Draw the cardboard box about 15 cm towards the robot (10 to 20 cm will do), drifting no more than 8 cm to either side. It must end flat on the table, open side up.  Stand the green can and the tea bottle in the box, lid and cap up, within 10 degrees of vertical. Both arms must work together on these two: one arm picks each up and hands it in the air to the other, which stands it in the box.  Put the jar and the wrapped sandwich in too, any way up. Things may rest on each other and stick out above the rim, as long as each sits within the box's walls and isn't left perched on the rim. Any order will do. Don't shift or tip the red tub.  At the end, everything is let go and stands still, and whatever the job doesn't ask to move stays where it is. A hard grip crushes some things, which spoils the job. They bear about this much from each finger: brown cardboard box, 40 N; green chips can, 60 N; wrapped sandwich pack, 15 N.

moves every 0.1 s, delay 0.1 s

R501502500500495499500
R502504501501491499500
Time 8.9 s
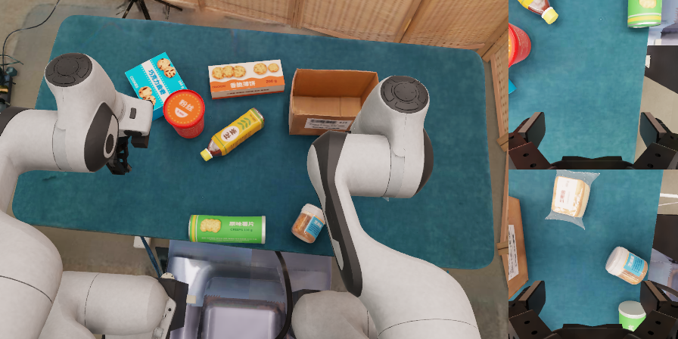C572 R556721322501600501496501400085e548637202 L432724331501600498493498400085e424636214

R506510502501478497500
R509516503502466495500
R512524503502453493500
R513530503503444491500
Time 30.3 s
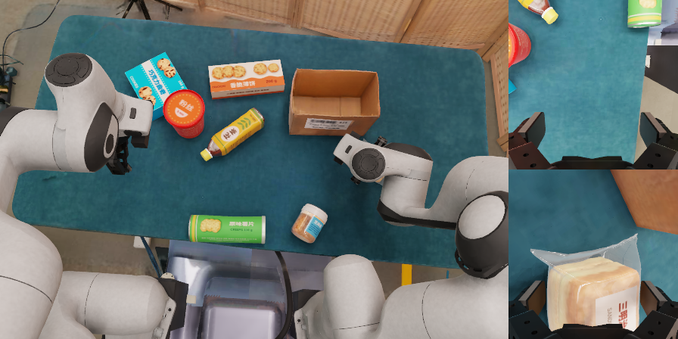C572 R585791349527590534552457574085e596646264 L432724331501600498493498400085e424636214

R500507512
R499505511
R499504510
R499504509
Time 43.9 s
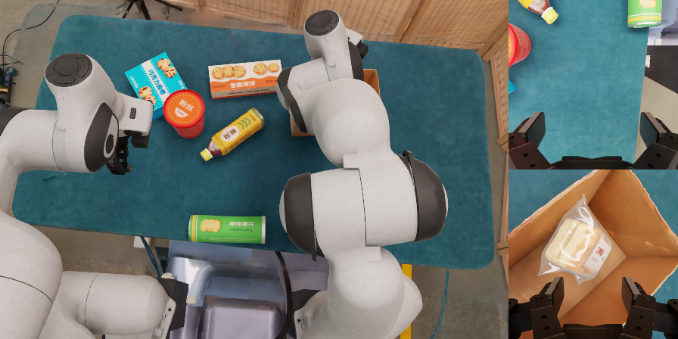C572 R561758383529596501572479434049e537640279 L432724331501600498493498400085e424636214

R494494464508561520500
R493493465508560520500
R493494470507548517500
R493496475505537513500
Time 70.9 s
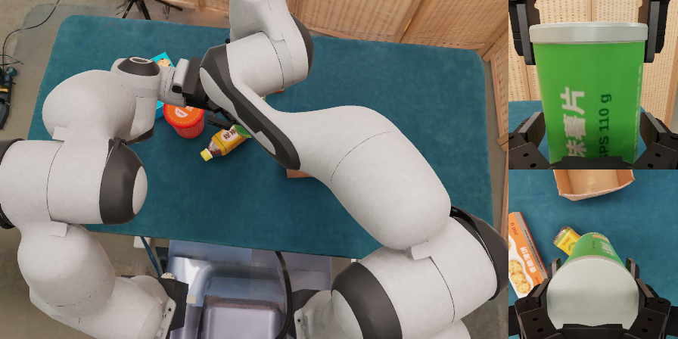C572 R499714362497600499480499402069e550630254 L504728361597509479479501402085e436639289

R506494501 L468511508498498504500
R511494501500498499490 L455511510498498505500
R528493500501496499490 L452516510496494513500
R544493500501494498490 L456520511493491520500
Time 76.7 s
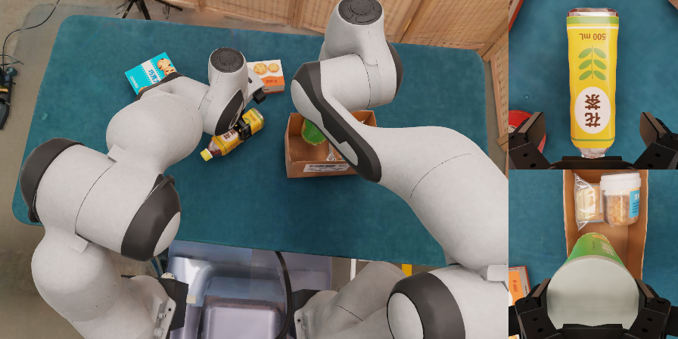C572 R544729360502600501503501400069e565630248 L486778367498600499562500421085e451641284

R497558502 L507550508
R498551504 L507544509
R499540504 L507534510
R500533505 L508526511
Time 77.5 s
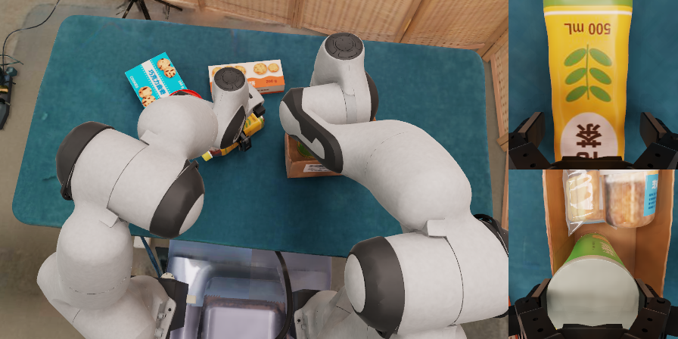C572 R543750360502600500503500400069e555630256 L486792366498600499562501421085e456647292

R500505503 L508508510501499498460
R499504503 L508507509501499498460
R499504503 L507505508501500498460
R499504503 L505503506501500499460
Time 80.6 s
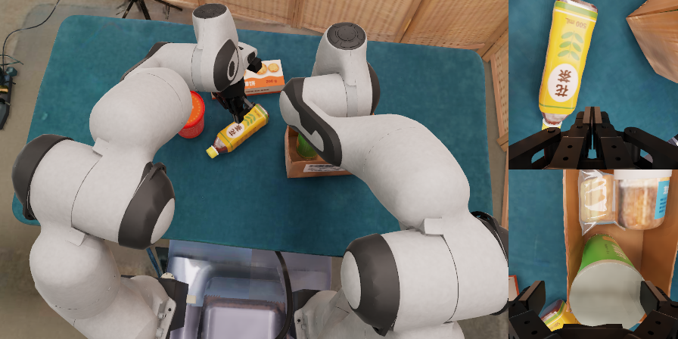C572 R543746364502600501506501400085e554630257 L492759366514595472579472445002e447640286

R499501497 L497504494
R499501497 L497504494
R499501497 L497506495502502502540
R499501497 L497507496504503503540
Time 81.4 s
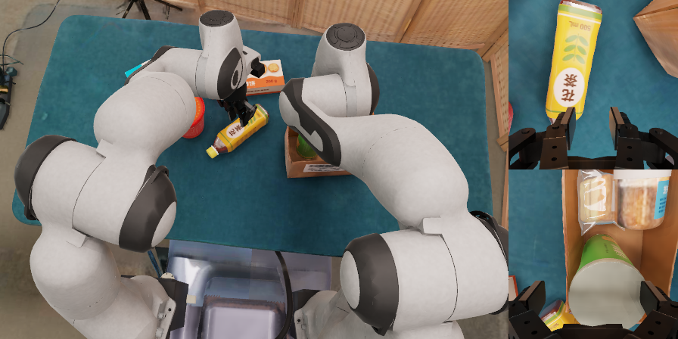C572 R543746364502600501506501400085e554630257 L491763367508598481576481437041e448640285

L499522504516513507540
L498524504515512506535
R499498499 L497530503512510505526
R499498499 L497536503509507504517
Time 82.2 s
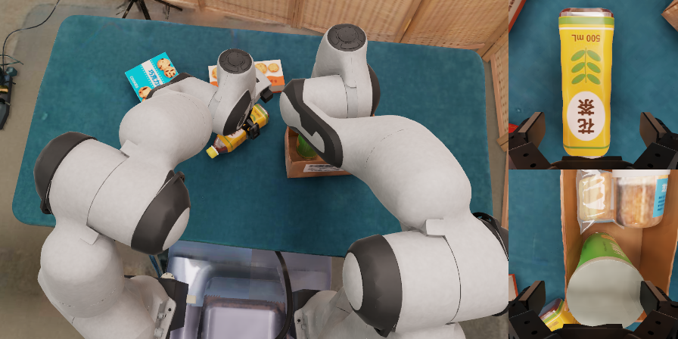C572 R543746363501600501505501400085e555630256 L491780368499600500565501424085e453643287

L501546504
L501542505
L502533506
L502526507
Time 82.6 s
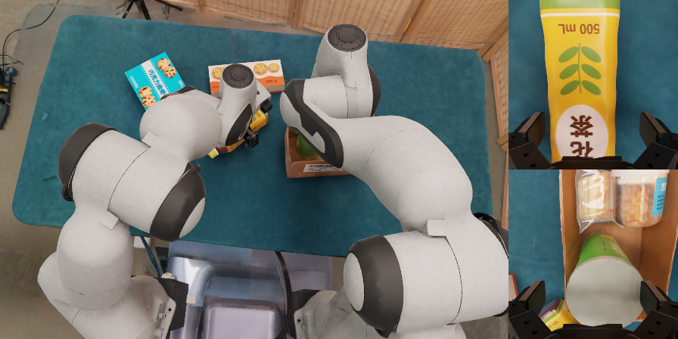C572 R543746363501600501505501400085e555630256 L490790368497600500564502423085e457647291

L503517508
L504511508
L504507508
L504506507
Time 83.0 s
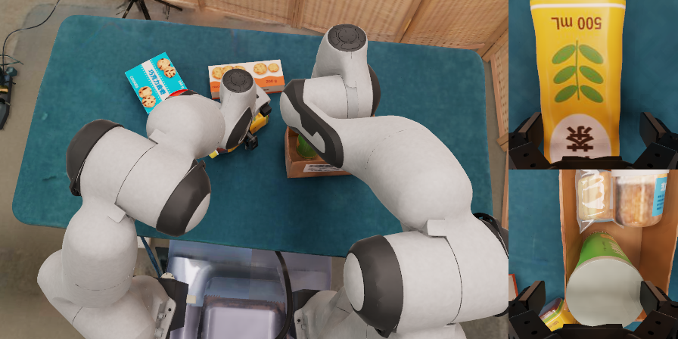C572 R543746363501600501505501400085e555630256 L490794368498600500564502423085e459650294

L503505506500500499460
L501504504500500500460
L500501502500500500460
L500498501500500500460
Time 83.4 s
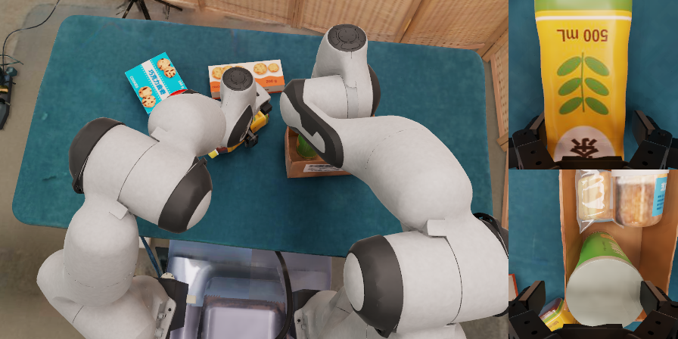C572 R543746363501600501505501400085e555630256 L491795369498600500565501424067e459650295

L500493500500500500460
L501491498500500500460
L500491497500500500460
L500492497500500500460
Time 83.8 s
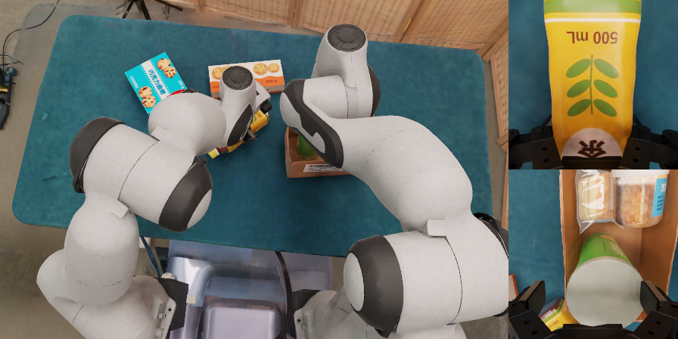C572 R543746363501600501505501400085e555630256 L491795370499600501565502424047e459651295

L500492497500500500460
L500492497500500500460
L500492497
L500492497
L500492497
L500492497
R500498500 L500487497
R500496500 L500482497
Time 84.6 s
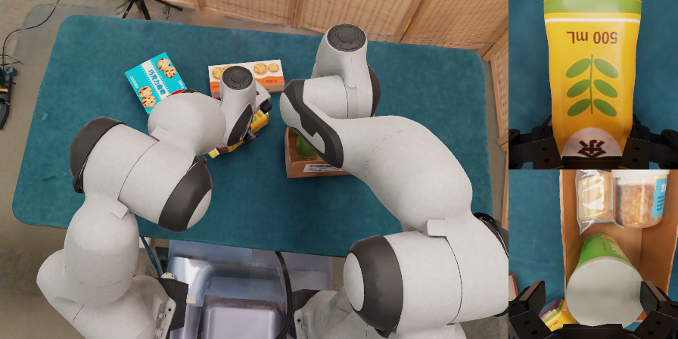C572 R543746363501600501505501400085e555630256 L491794370499600501565502424046e458650294

R500490500 L499468496
R500483500 L498456495
R499473499 L497443494498499501490
R498465499 L495434493497497501490
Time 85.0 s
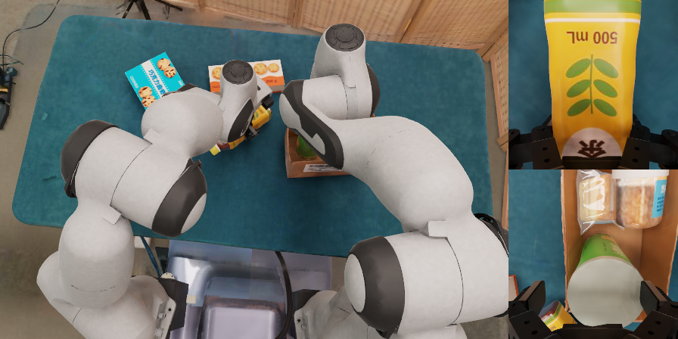C572 R543745363502600502505502400085e556630256 L493788371500600501564500424046e456647292

R494459497 L495436490491491500490
R492457495499502502500 L496441489486486498490
R487458493499503502474 L499453487477478496490
R484459491499504501474 L503463488471472493490
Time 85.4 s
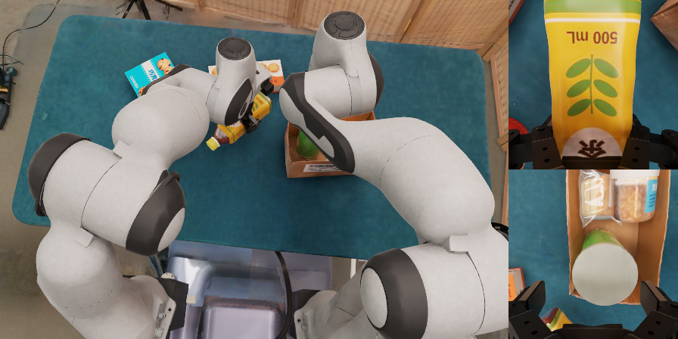C572 R540734363502600502504501400082e560630252 L493768366503599488572489431046e450641285

R480461489499504501478 L505470490467468492490
R477463488499505501487 L506475493465466492490
R475464487499506501500 L508478495464465493490
R475464487499506501500 L509480496463465493490
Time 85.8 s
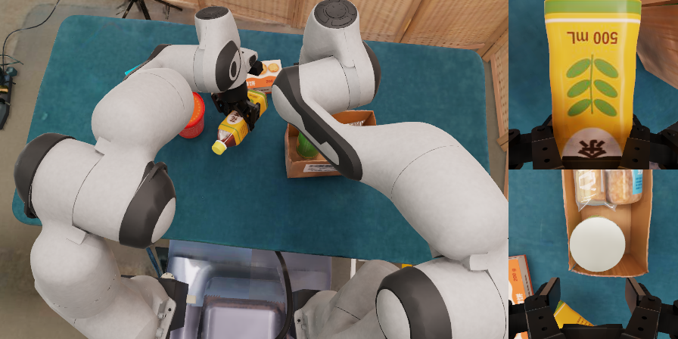C572 R532724360501600501499501400059e564630248 L494757360521589459586463465046e446641288

R474464487499506500500 L510480496463466493490
R474464487499506500500 L510479496462466492490
R473463487499506500500 L510478496461466492490
R473464487498506500500 L509476495461466492490
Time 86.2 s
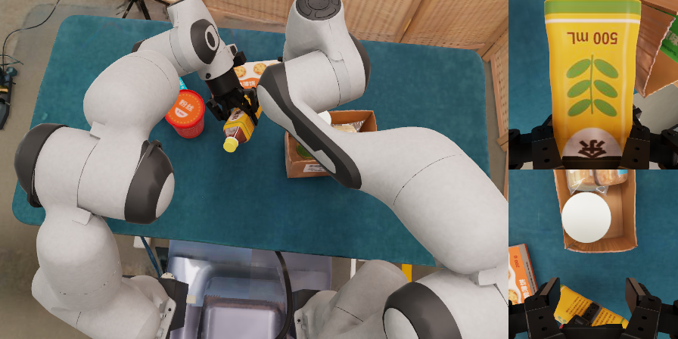C572 R523715357501600501493501400059e565630246 L497750357546567442586451511046e444644294

R472464487498506501500 L508476494461466492490
R471464487498506501500 L508475493461466492490
R470465487498506502500 L507474490460466491490
R470466486498505502500 L506474486459466491490
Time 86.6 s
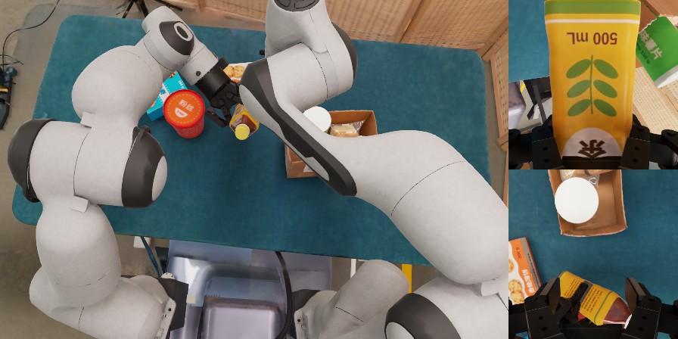C572 R515706354502600502487502401059e565630245 L500743356571540443570456556046e440646297

R472469487497505503500 L505473484459466490490
R475473488497504503500 L505470483459465490490
R479477490497504503500 L503468482462468491490
R483481491497503503500 L502468482465470491490
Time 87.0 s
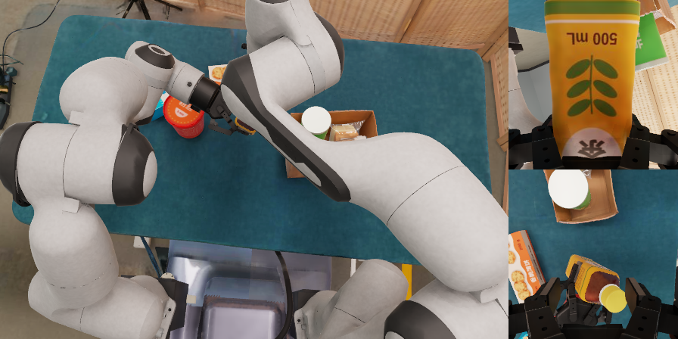C572 R508699352502600502483503402059e564630244 L503737354591514460542477588046e437644295

R486485492497502502500 L500472484472478493490
R489488493497502502500e492499500 L499477486479483495490
R492492494497501502500 L497485491486490498490
R494494496497501502500 L497490495490493499490
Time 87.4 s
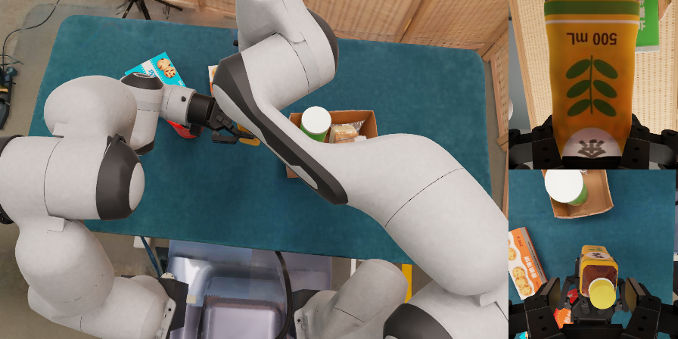C572 R505696350502600503481503402059e563629244 L504732350597501476524494597046e434640290

R497496498496500502500 L497494499493496500490
R498496498496500502500 L497496501495497501490
R497496499496500502500 L498497501495498501490
R497497500 L498497501495498501490
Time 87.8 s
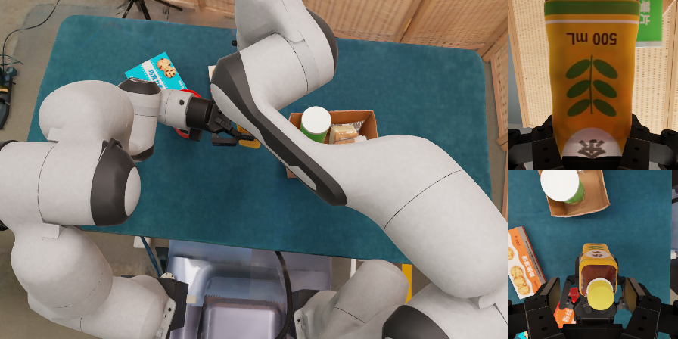C572 R505695350501600501479501402059e563629244 L504731349597500477523497597046e434638288

R498498501 L498497501496498501490
R499500502 L499498500
hold
hold
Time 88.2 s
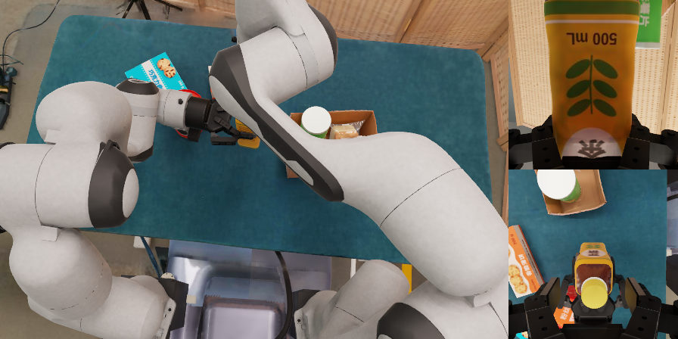C572 R504695350500600499480499402059e561629245 L503730349598500479521501598046e433638287

hold
hold
hold
hold
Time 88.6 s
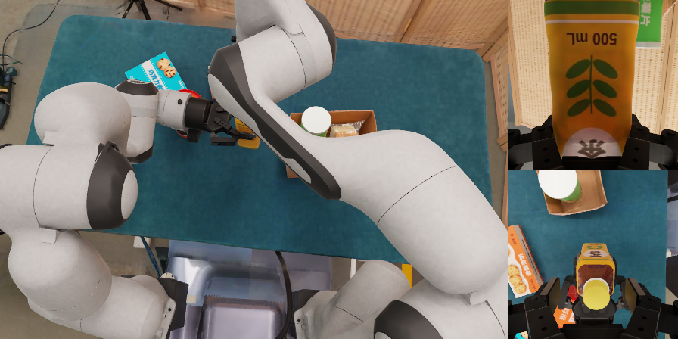C572 R504695350500600499480499402059e561629245 L503730349598500479521501598046e433638286

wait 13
R498507498
R497513497
R492520497
R487526498
R482527501
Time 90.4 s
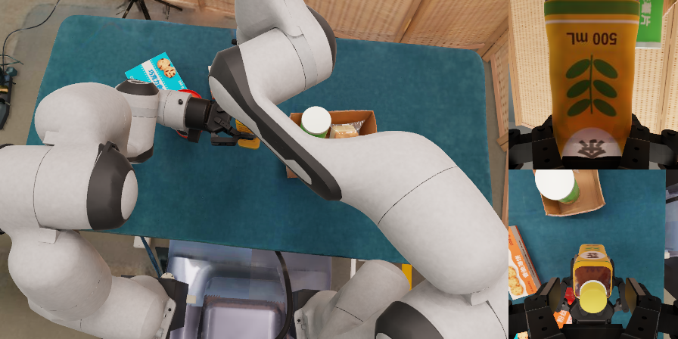C572 R504697349501600498481498402059e561629245 L503730349598500479521501598046e433638286

R479527503
R481522505
R484518505502503501500
R488512505502503501500
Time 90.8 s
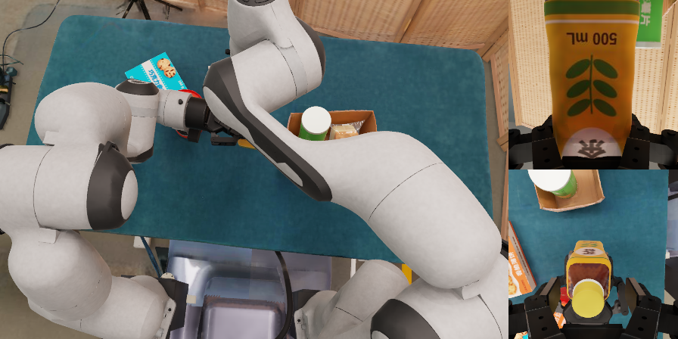C572 R501703349500600498482498402059e560629246 L503730349598501479521501598046e433638286

R490508505502503501500
R492505504502503501500
R492504504502503501500
R492504504502503501460
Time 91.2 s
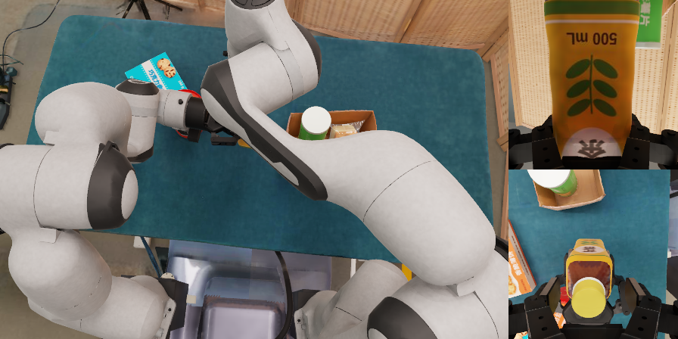C572 R500704349500600498482498402059e559629246 L503730349598501479521501598046e433638287

R492504504502502501460
R493504503501502500460
R495503501501501500460
R497502501500501500463
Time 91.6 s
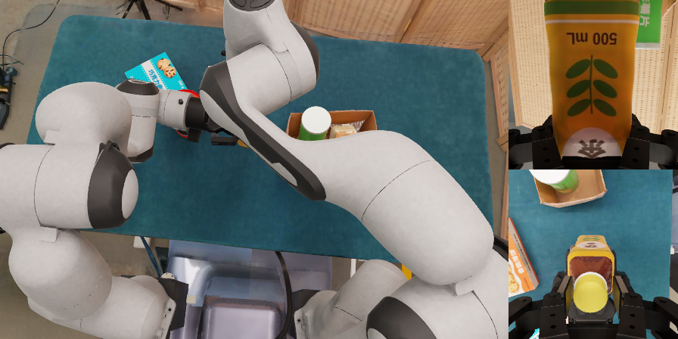C572 R499705350499600499480499402033e559629246 L503730349598501479521501598046e433638287

R498501499500500500472
R499501499500500500472 L500498499
R499500499500500500472 L500497499
L500497499
L500497499
L500497499
L500497499
L500497500500500499539
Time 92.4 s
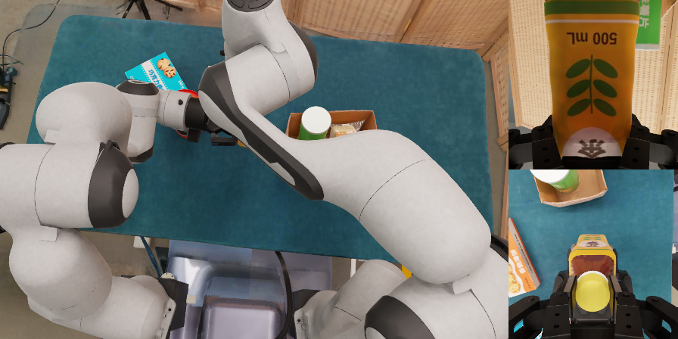C572 R499705350500600499479499402028e558629247 L503731349598501479521501598046e433638287

L500497500500500499539
L500497500500500499539
L499500500500500500531
R502495503 L492506501499499502522
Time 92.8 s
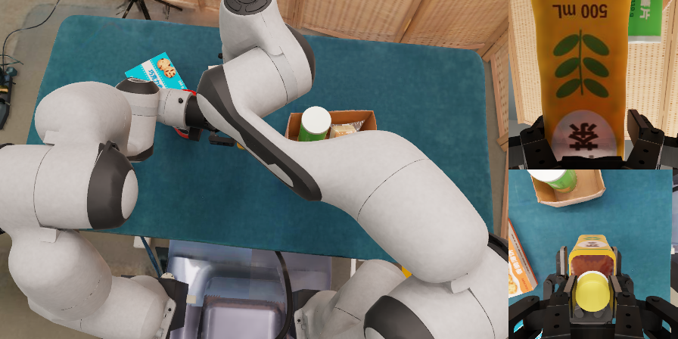C572 R498707349500600499480499402028e558629247 L504728350598499479521499598068e433638287

R503492504 L486509501499499502513
R508491504501499501490 L470510503
R514492502501498501490 L456510504
R531493498501494501490 L442510505
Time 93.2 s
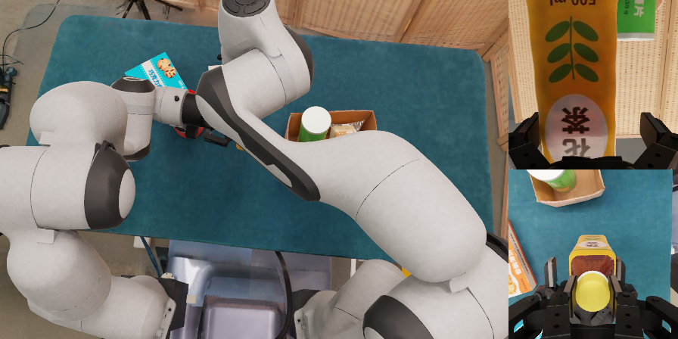C572 R498707349500600499479499402028e559629246 L499727351598499481519500598085e431637286

R546495495501491501490 L435510507
R565498489500486500490 L435511508
R578500484500483500490 L438513508499503502500
R578501480500483500490 L453515506499503502500
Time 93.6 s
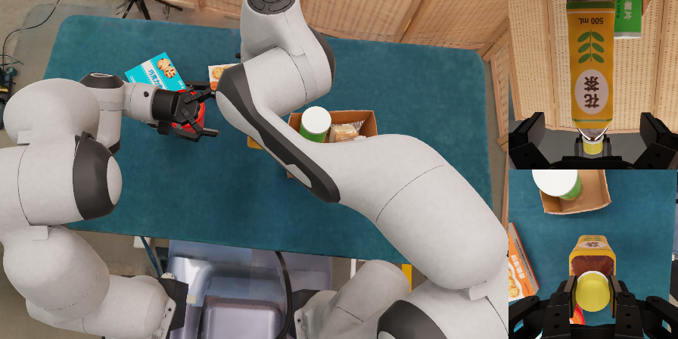C572 R511706349499600499487499401028e565630242 L480726355598499482518499598085e426638288

R573501478500483500490 L465516504499504502500
R555500480500486500490 L481516501499504501500
R540500483500488500490e525509476 L491516498499504501500
R523500487500491499490e514505483 L496516497499504502500
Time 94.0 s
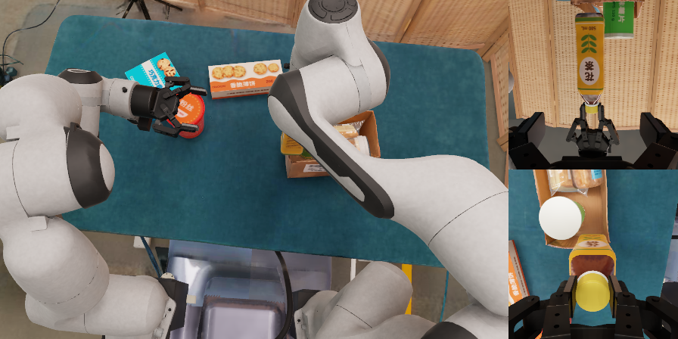C572 R527706346498600499496499400028e574632236 L472726357598499482518499598085e424639290

R513500491500493498490 L497515496499504502500
R508500494500494497490 L497515495500503502500
R506500495500495497490 L497514495500503502500
R506499496500496497490 L497513496
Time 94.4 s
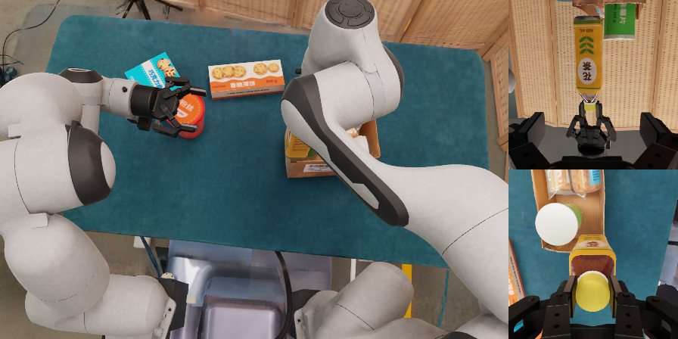C572 R530707344496600499500499400028e577633233 L472727357598499481519500598085e424640291

R507499496500497497490 L498510498
R506499497 L499506499
R504499498
R502499499
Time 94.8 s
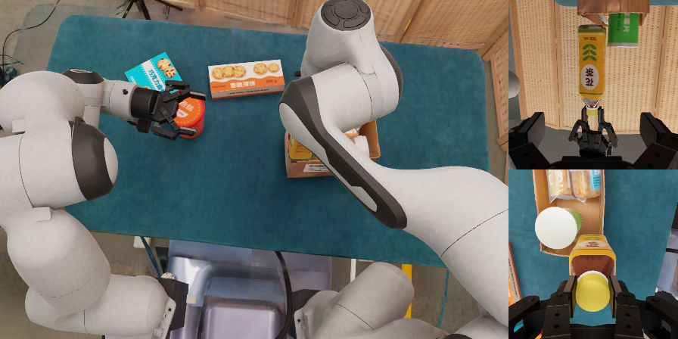C572 R531707343499600499503499400028e576633233 L471730356598500479521501598085e424641293

L501498500
L500498500
L500498500
hold
